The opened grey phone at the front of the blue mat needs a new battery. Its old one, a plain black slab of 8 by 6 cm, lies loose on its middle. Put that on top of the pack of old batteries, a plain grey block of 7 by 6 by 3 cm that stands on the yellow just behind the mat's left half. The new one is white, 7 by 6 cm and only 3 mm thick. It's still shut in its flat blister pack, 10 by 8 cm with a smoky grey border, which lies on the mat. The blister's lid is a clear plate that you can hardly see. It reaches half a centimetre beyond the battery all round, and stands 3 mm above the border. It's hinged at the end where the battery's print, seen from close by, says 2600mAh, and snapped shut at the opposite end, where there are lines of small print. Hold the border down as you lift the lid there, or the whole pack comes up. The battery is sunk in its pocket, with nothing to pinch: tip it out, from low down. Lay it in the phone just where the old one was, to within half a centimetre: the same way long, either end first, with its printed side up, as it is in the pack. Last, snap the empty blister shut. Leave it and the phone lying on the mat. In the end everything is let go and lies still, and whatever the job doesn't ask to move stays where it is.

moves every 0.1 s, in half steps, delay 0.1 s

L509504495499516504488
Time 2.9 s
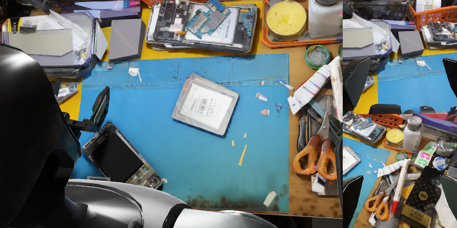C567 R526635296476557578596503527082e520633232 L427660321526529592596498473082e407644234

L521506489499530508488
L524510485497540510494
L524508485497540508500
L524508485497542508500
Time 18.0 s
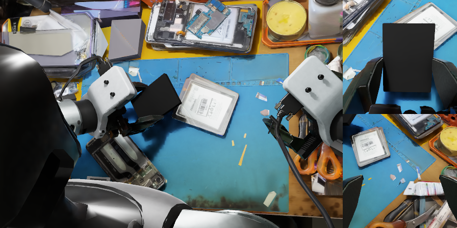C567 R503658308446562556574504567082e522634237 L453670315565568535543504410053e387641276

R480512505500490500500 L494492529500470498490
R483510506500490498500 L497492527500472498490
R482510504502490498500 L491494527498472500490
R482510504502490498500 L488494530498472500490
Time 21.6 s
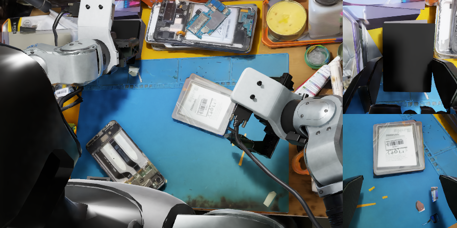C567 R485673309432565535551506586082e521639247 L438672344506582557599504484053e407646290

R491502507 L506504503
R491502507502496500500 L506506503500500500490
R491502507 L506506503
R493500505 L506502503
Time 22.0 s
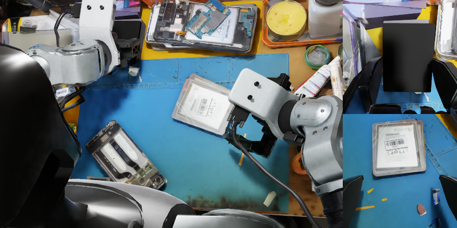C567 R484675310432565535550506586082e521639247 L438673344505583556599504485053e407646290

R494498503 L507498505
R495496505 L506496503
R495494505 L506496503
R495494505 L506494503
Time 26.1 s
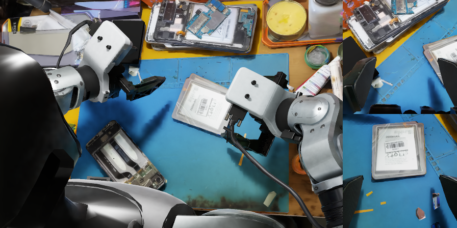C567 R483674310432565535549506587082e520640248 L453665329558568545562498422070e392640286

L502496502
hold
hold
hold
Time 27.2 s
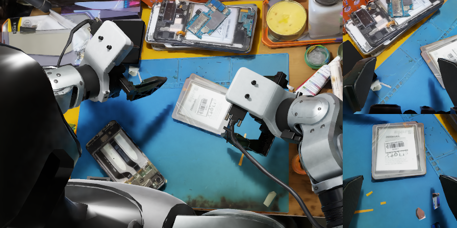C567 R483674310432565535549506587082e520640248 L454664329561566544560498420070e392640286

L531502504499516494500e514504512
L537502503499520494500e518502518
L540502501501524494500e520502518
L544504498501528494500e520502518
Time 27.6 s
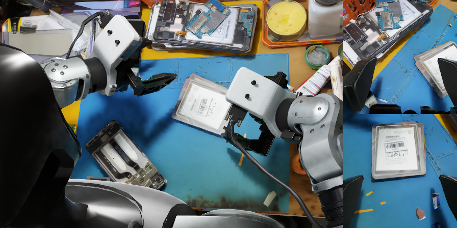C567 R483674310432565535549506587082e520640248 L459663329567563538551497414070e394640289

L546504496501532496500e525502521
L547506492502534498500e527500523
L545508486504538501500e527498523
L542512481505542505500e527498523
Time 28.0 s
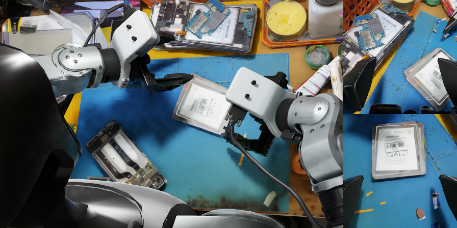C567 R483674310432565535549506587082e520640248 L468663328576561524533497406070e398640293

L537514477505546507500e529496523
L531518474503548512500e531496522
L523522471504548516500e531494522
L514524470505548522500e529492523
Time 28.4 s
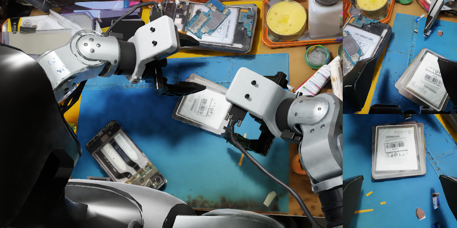C567 R483674310432565535549506587082e520640248 L474665324577564504506500400070e403639297

L506526471503546524500e529490521
L498526472503544526500e529492519
L491526475504542528500e526492517
L487524477504538528500e524490515
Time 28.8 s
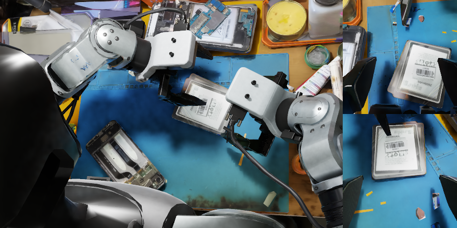C567 R483674310432565535549506587082e520640248 L475669319566574485477501403070e408637300

L484522482504534528500e522490513
L484518486501528526500e520492512
L485514490501522522500e517494510
L487510494502516516500e513496506
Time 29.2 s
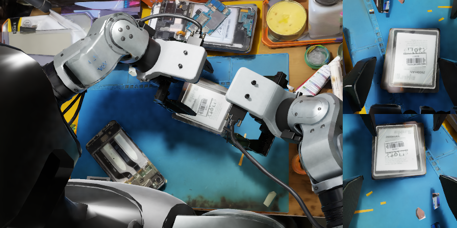C567 R483674310432565535549506587082e520640248 L471673316548584474457496410070e411636302

L492506497501512510500e508496503
L500500498501506504500e506498503
L504498499
L504498499
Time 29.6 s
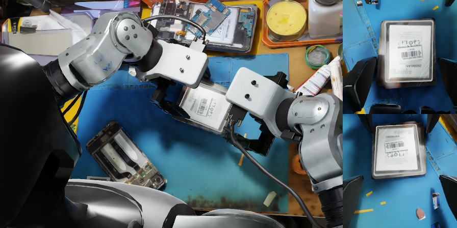C567 R483674310432565535549506587082e520640248 L470674315543586472453495412070e412635303

L504498501
L504498501
L504498501
hold
hold
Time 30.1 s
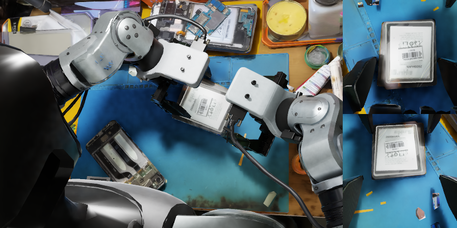C567 R483674310432565535549506587082e520640248 L470674315543586472453495412070e413635303

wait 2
R498504500 L500502498
R494506501
R492508501 L500504498
R492508499 L498506496
R492508499 L498508496
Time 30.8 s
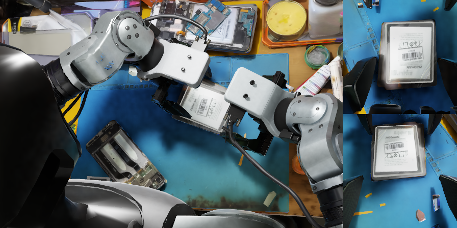C567 R483675310432565535549505587082e520640248 L470674315543586472453495412070e413635303

R492508501 L498506496e494494503
R492510501 L498506496e493492505
R492510501 L499506494
R490510499 L501506494
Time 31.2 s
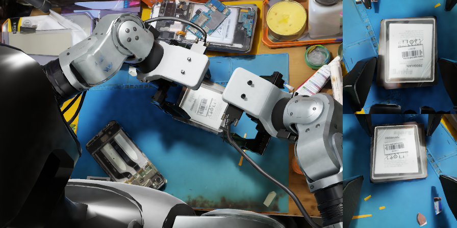C567 R482676311432565535550505587082e520640249 L470675315542587473453495412070e412635303

R492508499 L500504498
R492510499 L498506496
R492510501 L498506496500500500500
R490510501 L498508496
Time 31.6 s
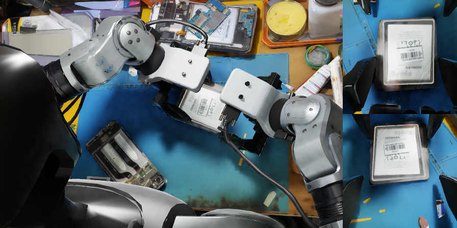C567 R481677311432565535550505587082e519641249 L470676315542586473453496412070e412635303

R492510499 L498508496
R494508499 L498506496
R494508499 L498504496
R494510499 L498502498
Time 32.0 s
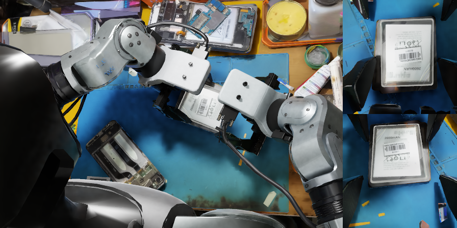C567 R480678311432565535550505587082e518641250 L470676314542586473452496412070e412635303

R494512499 L498502498
R496512499 L496502499
R496510497 L496502499
R496510497
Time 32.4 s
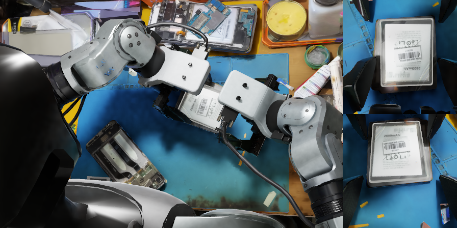C567 R480679311432565535550505587082e518642250 L470677314542586473452496412070e412635303

R494510497
R496512497
R496514497
R500500500500500500500
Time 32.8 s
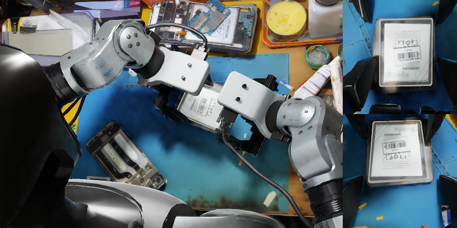C567 R480680312432564535549504587082e518642250 L470677314542586473452496412070e411635303

R500500500
hold
hold
hold
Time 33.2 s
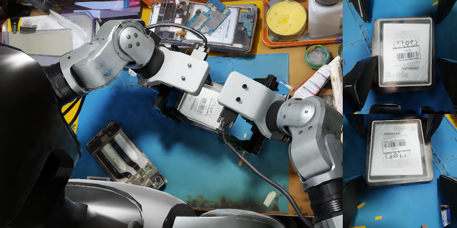C567 R480680312432564535549504587082e518642250 L470677314542586473453496412070e411635303

R498502498498500500486
R497502494498500500486
R497502494498500500492
R498500496498500502493
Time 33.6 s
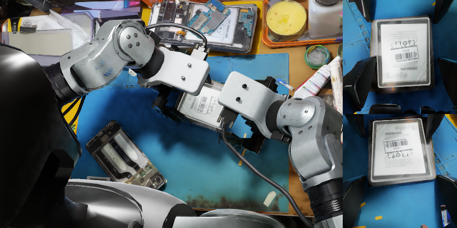C567 R480680312432564535549504587075e518642250 L470677314542586473453495412070e411635303

R498500496498500502493
R498502496
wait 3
L502502502500498500500
L504504503500494500500
L504506501
L502506500
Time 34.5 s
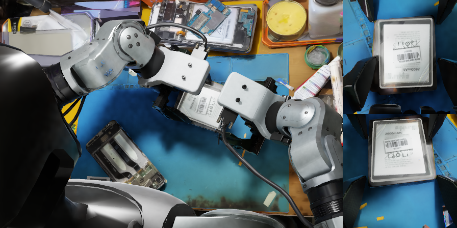C567 R480680312432564535549505587075e518642250 L470677314543586474454496411070e411636303

L502506500
L502506500
L502508500
L502508498
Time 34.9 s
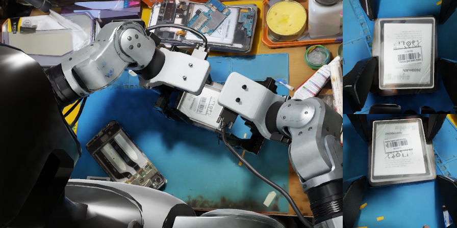C567 R479680312432564535549505587075e518642250 L470678314543586474455495411070e412636302

L502508498
L502508498
L501510496
L500500500500500500500
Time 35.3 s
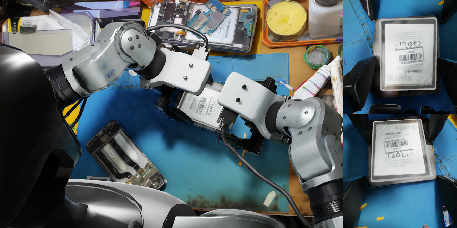C567 R479680312432564535549505587075e518642250 L470678315544586474455496411070e412636302

L500500500
hold
hold
L500500498500500500482
L498502496500500500482
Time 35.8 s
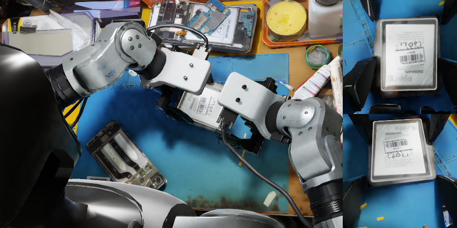C567 R479680312432564535549505587075e518642250 L470678315544586474455496411067e412636302

L498502496500500500489
L500502498500500500489
L500502498500500500489
hold
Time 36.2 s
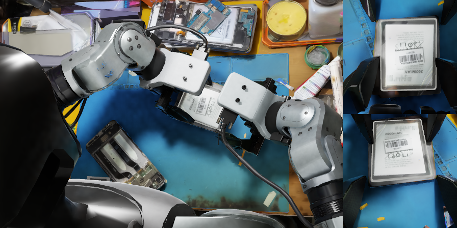C567 R479680311431564535549505587075e518642250 L470678314544586474455496411064e411636302

L500498498498500496490
L500494500497500492490
L500492500492500483490
L500488502489500475490
L501488504486500470490
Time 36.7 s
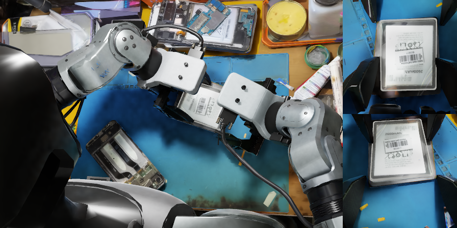C567 R479680311431564535549505587075e518642250 L470678314549582472455497411064e410637301

L501488504486498470490
L501490504487498473490
L501490504489498479490
R502500502500500498514 L500486502495500491490
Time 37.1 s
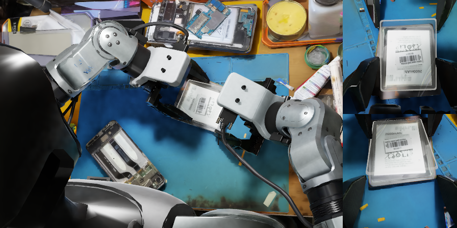C567 R479680311431564535549505587075e518642249 L470676315563570466455497411064e407639299

R502500500500500498507 L500482502
R517476494500500498505 L508466499505496509490
R535454488 L516452496508492519490
R550438484506500501500 L521446491511490525490
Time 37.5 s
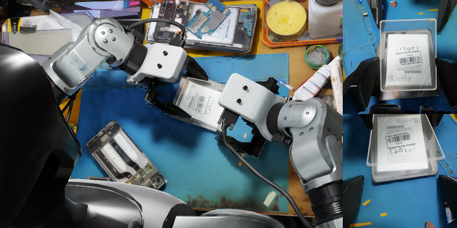C567 R481680310432566533550507587081e519641249 L470672315562571468457497410064e407638299

R553430487513498506500 L519450490512488529490
R546444496515498508500 L513464490507490523490
R535456504517498508500 L505478493504490518490
R531468504515498506500 L503486496503492512490
